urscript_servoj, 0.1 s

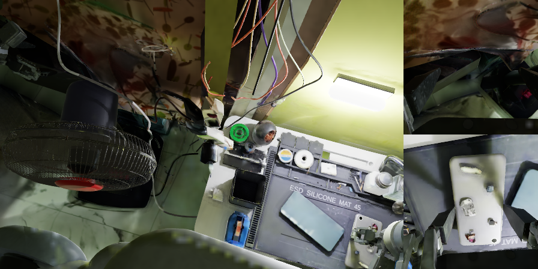R joints -122 -19 45 120 -46 27 -39, 263 -350 30, 0 0 -100, 4 100 0, 70. L joints 84 -25 -64 -82 -15 35 71, 426 565 170, 50 -30 -81, -50 -87 2, 101. Camera 99 31 968, 31 11 -94, 32 -95 0
servoj([-2.1216, -0.3244, 0.7869, 2.0915, -0.8039, 0.4711, -0.6820]) # right
rq_move(79) # right
servoj([1.4732, -0.4334, -1.1220, -1.4285, -0.2689, 0.6087, 1.2334]) # left
rq_move(0) # left

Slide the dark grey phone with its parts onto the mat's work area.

servoj([-2.1115, -0.3058, 0.7735, 2.0780, -0.8278, 0.4872, -0.6680]) # right
rq_move(181) # right
